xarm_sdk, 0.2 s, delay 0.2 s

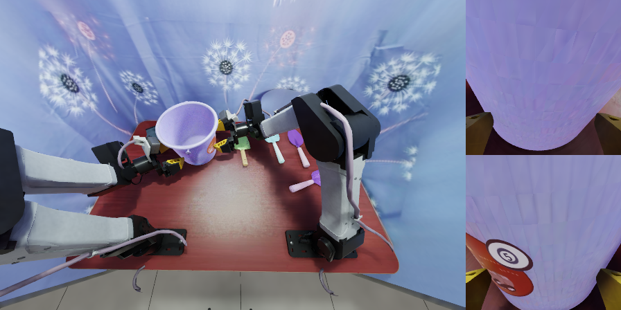R 362 85 76, -21 97 -14, 98 20 -5, 91. L 290 231 76, 61 -76 -21, -77 -63 5, 89. Camera 26 5 496, 51 1 -86, 1 -100 -1
right.set_servo_cartesian([362.0, 85.1, 76.1, -162.3, -81.4, 84.2])
right.set_gripper_position(819)
left.set_servo_cartesian([289.9, 230.6, 75.7, 166.2, -77.4, -37.0])
left.set_gripper_position(806)

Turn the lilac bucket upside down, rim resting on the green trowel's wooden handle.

right.set_servo_cartesian([336.1, 100.1, 82.4, -163.9, -83.3, 91.8])
right.set_gripper_position(759)
left.set_servo_cartesian([286.6, 216.0, 88.6, 168.1, -80.7, -44.1])
left.set_gripper_position(738)
